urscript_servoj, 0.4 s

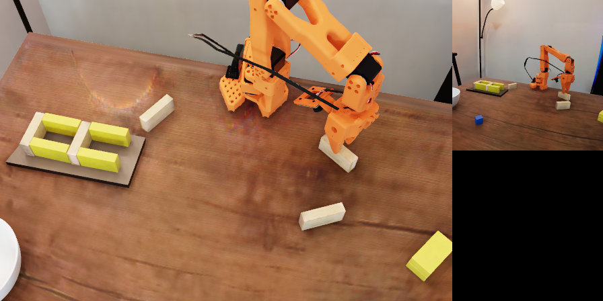R joints -65 -10 35 64 83, 65 152 40, 2 -1 -100, 82 -58 3, 22. Camera 529 74 700, -52 -11 -84, -21 98 0
servoj([-1.1413, -0.1775, 0.6067, 1.1228, 1.4515])
rq_move(206)

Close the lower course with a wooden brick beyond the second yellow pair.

servoj([-1.1491, -0.1449, 0.6359, 1.0694, 1.4515])
